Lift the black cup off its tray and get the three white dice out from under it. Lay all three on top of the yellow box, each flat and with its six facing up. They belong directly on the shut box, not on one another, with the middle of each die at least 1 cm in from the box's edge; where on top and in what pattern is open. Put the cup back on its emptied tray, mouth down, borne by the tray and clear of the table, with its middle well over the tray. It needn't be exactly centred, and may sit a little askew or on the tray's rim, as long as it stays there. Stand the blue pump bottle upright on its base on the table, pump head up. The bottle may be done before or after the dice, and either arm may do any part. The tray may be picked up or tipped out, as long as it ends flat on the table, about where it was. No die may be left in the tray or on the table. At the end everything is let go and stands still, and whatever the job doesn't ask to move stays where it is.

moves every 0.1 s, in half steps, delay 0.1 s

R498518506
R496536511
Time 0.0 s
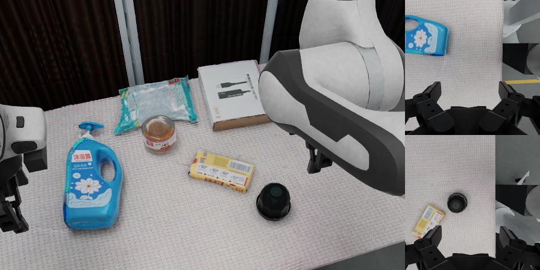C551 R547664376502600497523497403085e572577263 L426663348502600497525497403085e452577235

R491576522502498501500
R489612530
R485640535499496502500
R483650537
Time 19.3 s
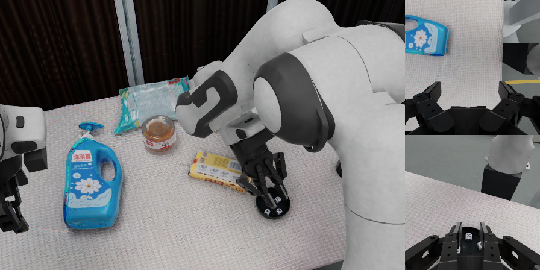C551 R545721384548560436421498439027e543593351 L426663348502600497525497403085e452577235

R498518512
R498516512
R498516512
R500516513
R500516513
R500516513
R499516510
R498514508
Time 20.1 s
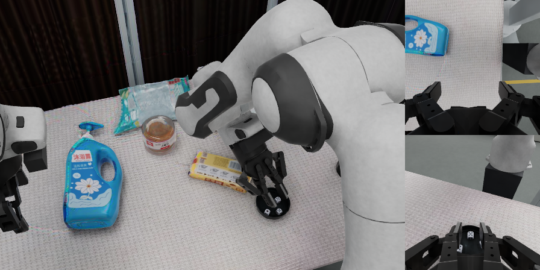C551 R545722385549560436421500439027e543594352 L426663348502600497525497403085e452577235

R497510503
R498504501
hold
R498496499
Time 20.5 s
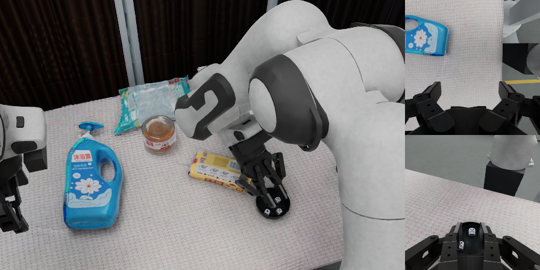C551 R545724386549559437421500439027e542595353 L426663348502600497525497403085e452577235

R498496499
R498496499
R499496498
hold
R501496498
R501496498
R501496498
R504502495500500500491
R507508492500500500491
R510514488500500500495
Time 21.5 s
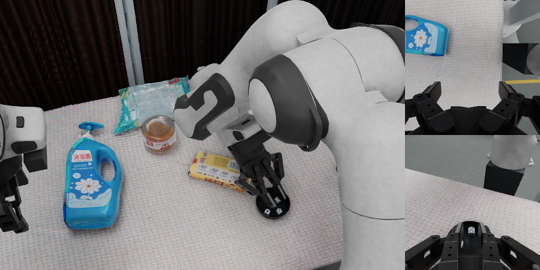C551 R544724386550560437421500438018e542595353 L426663348502600497525497403085e452577235

R510520486
R510520486
R510520486
R512522487
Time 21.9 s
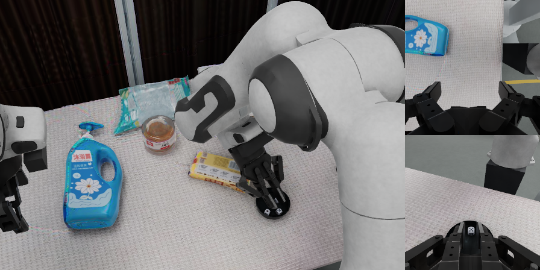C551 R545725385550560437421500438018e542596353 L426663348502600497525497403085e452577235

R512520489
R512520489
R512518489
R511514491
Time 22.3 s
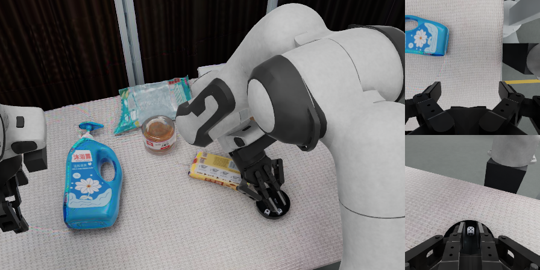C551 R545727384550560437422500438018e542596353 L426663348502600497525497403085e452577235

R511510493
R510508495
R510506495
R508506494
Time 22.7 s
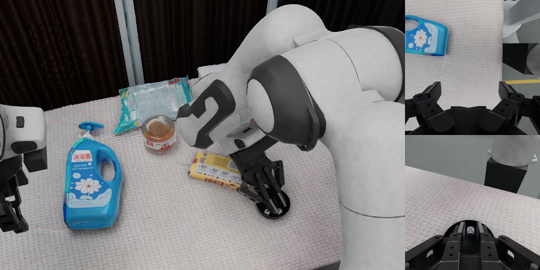C551 R546728384550560437421500438018e542597354 L426663348502600497525497403085e452577235

R506504495
R505504497
R502502499
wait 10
R500500500499500502481
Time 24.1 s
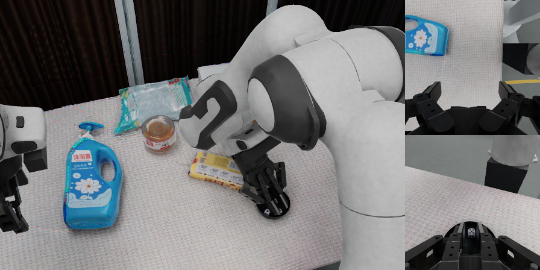C551 R546729383550560437421500439018e542597354 L426663348502600497525497403085e452577235

R500500500499500502481
R500500500499500502486
R500500500499500502490
R500500500499500502490
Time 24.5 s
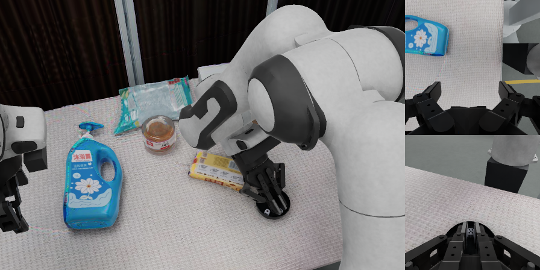C551 R546729383549560437421500439010e542596353 L426663348502600497525497403085e452577235

R500500500499500502490
R498494499
R498486501
R497472503
R494458505
R483436516499494516490
R470416524497488530490
R457418531496482549490
R448426532493478565490
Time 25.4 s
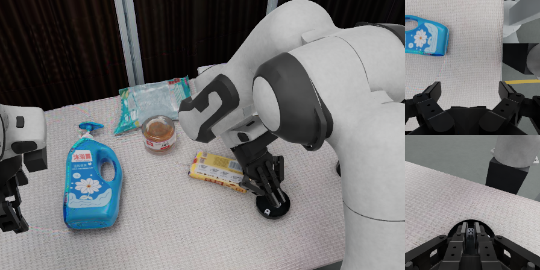C551 R544723387546565440425492434010e545593351 L426663348502600497525497403085e452577235

R444442533492474573490
R444458533496470576490
R443470531498468577490
R441474528500466575490
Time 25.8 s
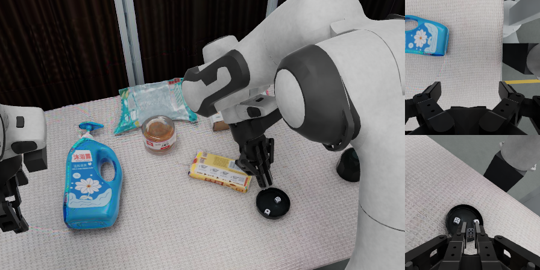C551 R536716395528578444443466425010e550588346 L426663348502600497525497403085e452577235

R442478526504464576490
R442478526506464575490
R442478526509462574490
R441478528511460572490
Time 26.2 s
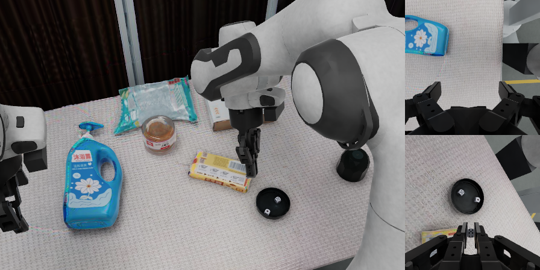C551 R529715401507586449472453416010e554585345 L426663348502600497525497403085e452577235

R441480528516460572490
R441482530518460570490
R441486528523460570490
R441488530525460570490
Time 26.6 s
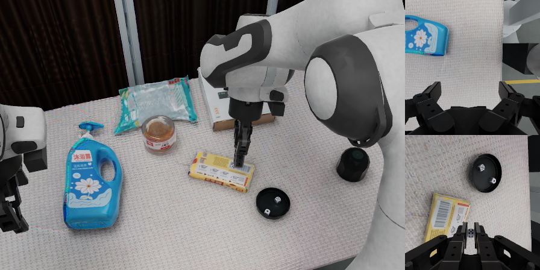C551 R521714408486589456506457410010e558585344 L426663348502600497525497403085e452577235

R441490530527458569490
R441492530530458568490
R439498534534460567490
R437506535534460567490
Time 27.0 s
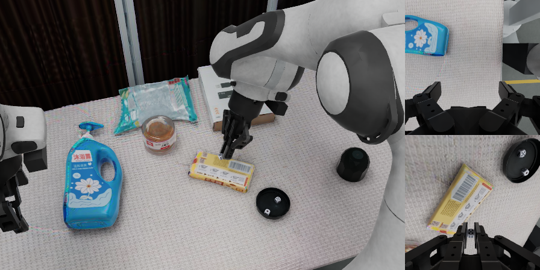C551 R514713412467587463533474409010e560585345 L426663348502600497525497403085e452577235

R448524526526468552490
R459538519518478537490
R469544512509486524490
R472542508505492516490
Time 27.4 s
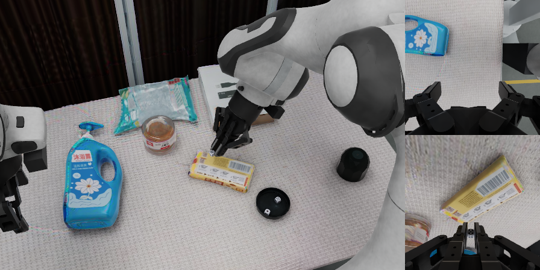C551 R510718416452582469550496413010e563587349 L426663348502600497525497403085e452577235

R475532507503496511490
R476522509503496509490
R476514509501498509490
R476512511501498509490
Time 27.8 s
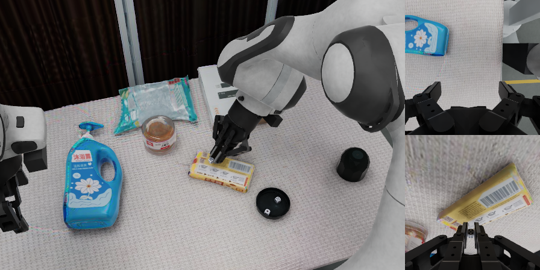C551 R510724415451582469551497414010e564590352 L426663348502600497525497403085e452577235

R476512511501498509490
R478516510501498509490
R478510510500498508490
R476506509500498508490
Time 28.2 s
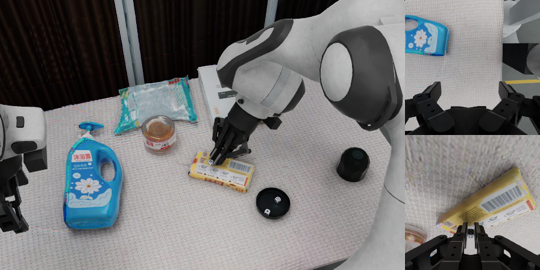C551 R509726416451582469551498414010e564591353 L426663348502600497525497403085e452577235

R478500510500498508490
R478498510501498509490
R478498510501498509490
R478498510501498509490
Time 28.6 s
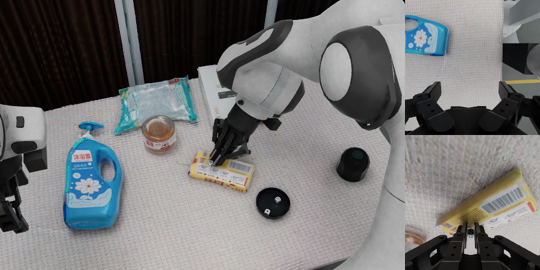C551 R509726416451581469551498414010e564592354 L426663348502600497525497403085e452577235

R478498510500498508490
R478498510500498508490
R481498507500500506490
R484498505
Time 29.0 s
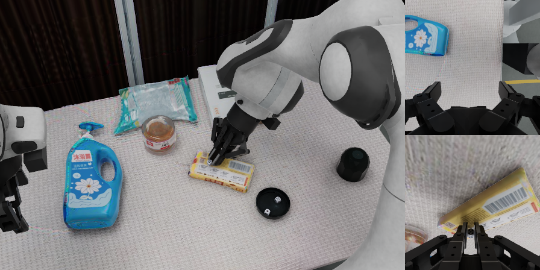C551 R509726416450581469551499414010e564592354 L426663348502600497525497403085e452577235

R484498504
R486498504
R486498504
R486498504
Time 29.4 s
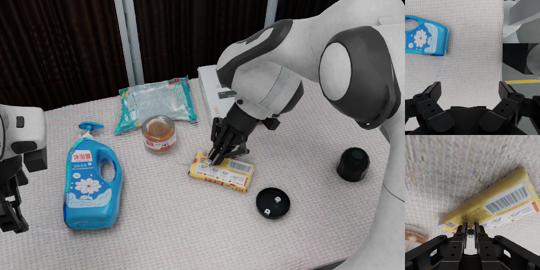C551 R508726416450581469551499414010e564592354 L426663348502600497525497403085e452577235

R489498503
R491498501
R496498501
hold
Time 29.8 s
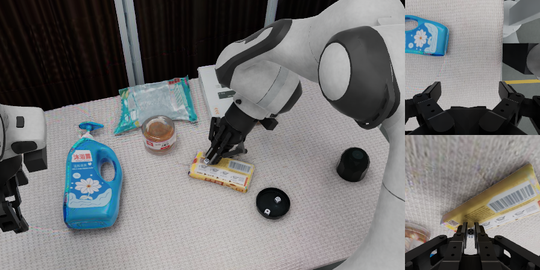C551 R507726417448580469551500414010e564593355 L426663348502600497525497403085e452577235

hold
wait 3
R499498498498498499518
R499498498498498499518
R499500498498498499517
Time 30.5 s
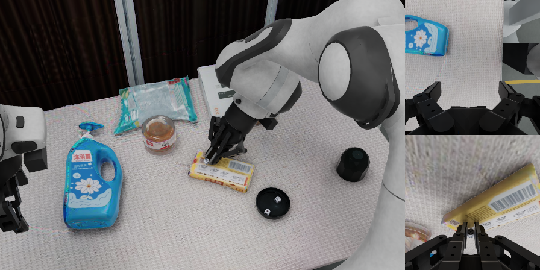C551 R507726417448580469551500414016e564593355 L426663348502600497525497403085e452577235

R501500498498498499507
R501490498
R502478499
R510456495492506498500
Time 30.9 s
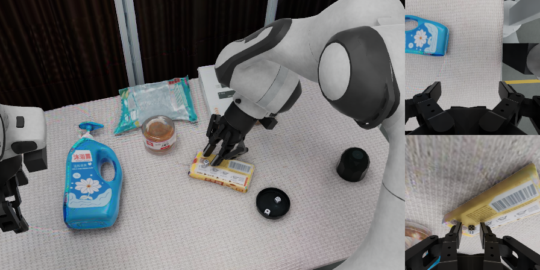C551 R506726417448580470551500414028e564593355 L426663348502600497525497403085e452577235

R517434491485512493500
R531434482469528484500
R542442473460542475500
R548458467451550470500
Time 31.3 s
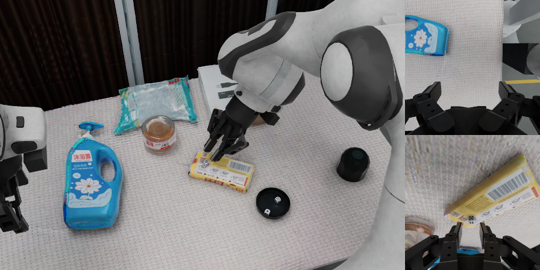C551 R508719417447578467542490410028e564591353 L426663348502600497525497403085e452577235

R548474460447554467500
R546482458444554464500
R545486455445554462500
R543486455443552460500
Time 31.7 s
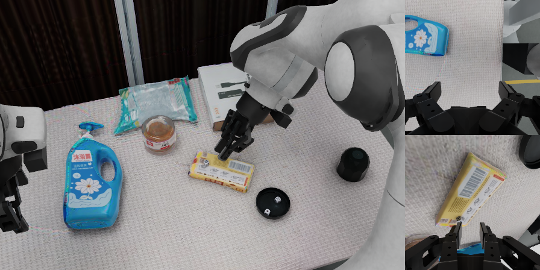C551 R514717414447575461514462409028e565589351 L426663348502600497525497403085e452577235

R544484457444552458500
R544484457444550456500
R546484460444550456500
R546484460445548454500
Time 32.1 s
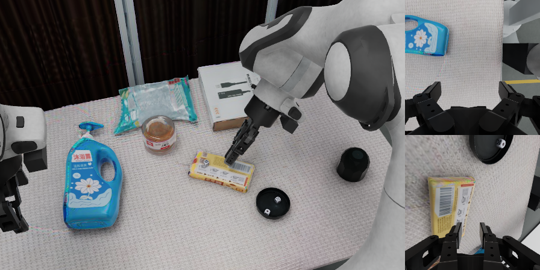C551 R518717409447572454483438423028e565589351 L426663348502600497525497403085e452577235

R548484460445548454500
R547486462446548452500
R545486462446548450500
R545488462444546450500
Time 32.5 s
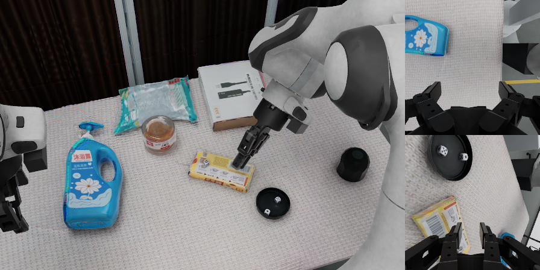C551 R524717405448568449454427450028e565590351 L426663348502600497525497403085e452577235

R545488462444544450500
R545490462445544448500
R545494463445542448500
R545496463445542446500
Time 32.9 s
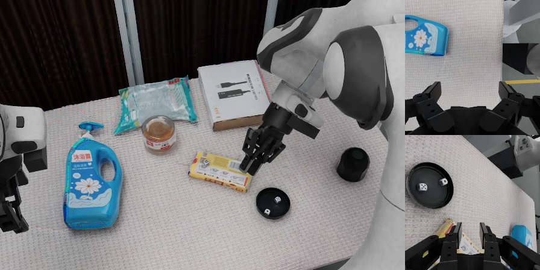C551 R529716400449565443431430483028e565590352 L426663348502600497525497403085e452577235

R545498463444542445500
R545502463444540443500
R546502466444540443500
R546504466445538441500
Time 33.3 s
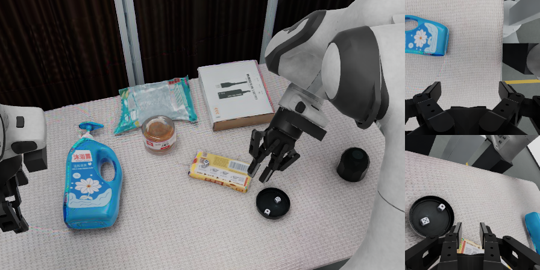C551 R534716396450561438416448516028e565590352 L426663348502600497525497403085e452577235

R545502468443538441500
R544506465443536441500
R544508465443536441500
R535518467454528451500
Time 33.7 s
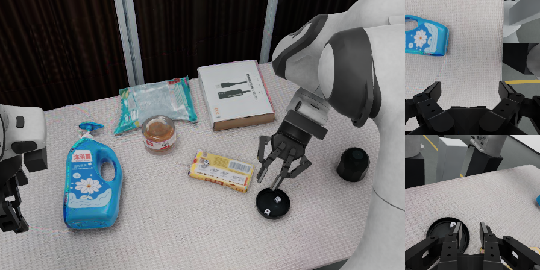C551 R539717392451556433413477545028e565592354 L426663348502600497525497403085e452577235

R524524468464520460500
R515526471475510472500
R508524473483504480500
R505522476488500484500
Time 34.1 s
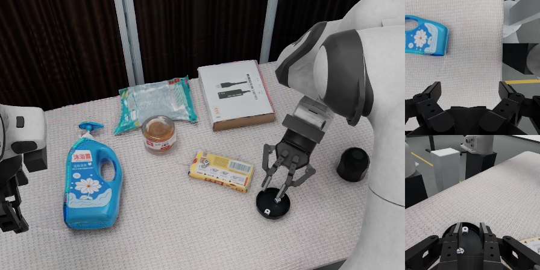C551 R541721388451553430416494554028e564595357 L426663348502600497525497403085e452577235

R504522480493500488500
R505514485495500488500
R507510490497500489500
R509506492497500489500
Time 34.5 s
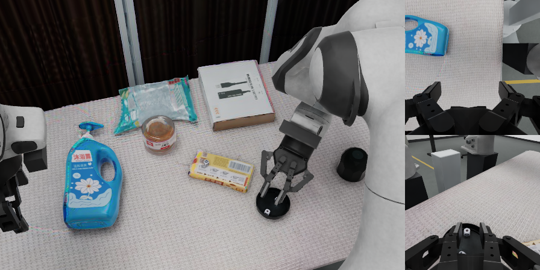C551 R540723387452551429416495554028e564596358 L426663348502600497525497403085e452577235

R508504494497500489500
R508504494497500489500
R508504494497500489500
R508504494497500489500
R508504494497500489500
R508504494499500489500
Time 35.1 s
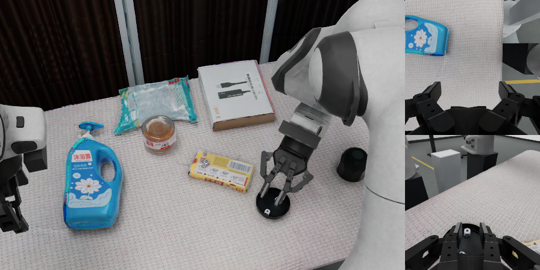C551 R540723386452551429416497554028e563596358 L426663348502600497525497403085e452577235

R508502494500500492500
R508500494
R507500492
R507498492
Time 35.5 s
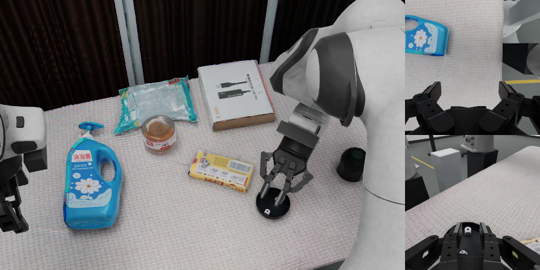C551 R541724386454553429416500554028e563596358 L426663348502600497525497403085e452577235

R507498492
R506498494
R506498494
R504496495
R504496495
R504496495
R504496495
R504496495
R501494496
R501494496
R501494498
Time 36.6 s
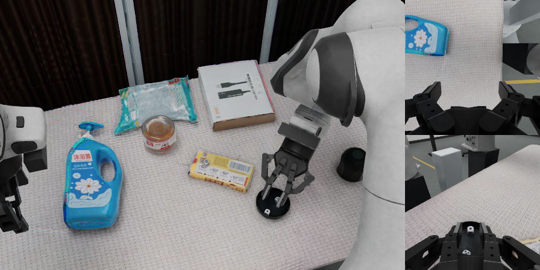C551 R541725386454553428416500554028e562596358 L426663348502600497525497403085e452577235

R501494498
R499494498
R499494498
R498492499
R500492500
R500492500
R497498495500498500491
R494504492500496500491
R493510489500496500495
R493516489
R494514492
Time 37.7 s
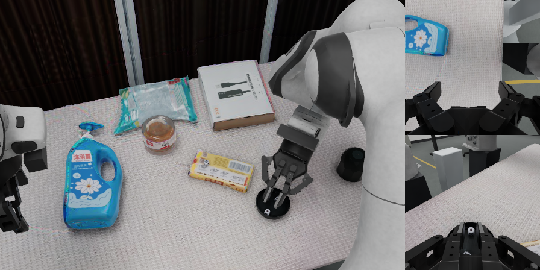C551 R541725385456553428415501553018e562596358 L426663348502600497525497403085e452577235

R494516492
R494518494
R493518496
R493518496
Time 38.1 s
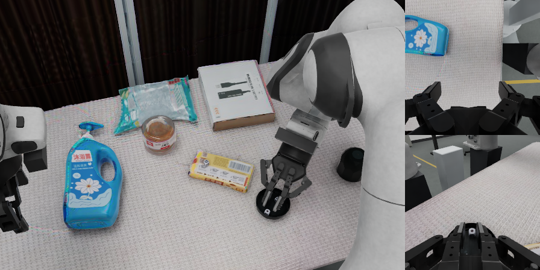C551 R541727383456554428415502553018e561596358 L426663348502600497525497403085e452577235

R492518498
R492516498
R492514500
R493512502
